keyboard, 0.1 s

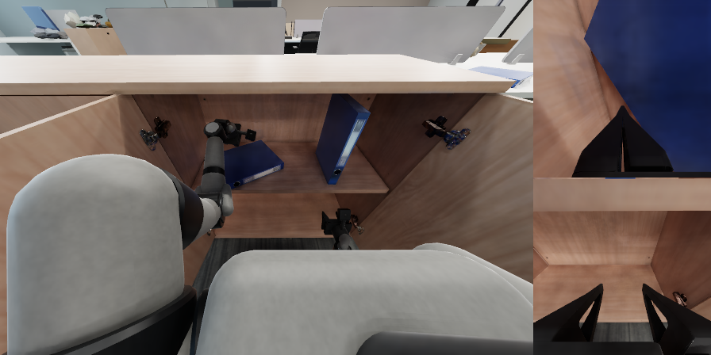R 292 610 359, 0 25 97, 100 0 0, 61. L -148 417 656, 9 85 52, -15 53 -84, 0. Base. Camera 976, 0 72 70, 100 0 0

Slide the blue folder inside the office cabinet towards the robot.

B 5 0 0.0
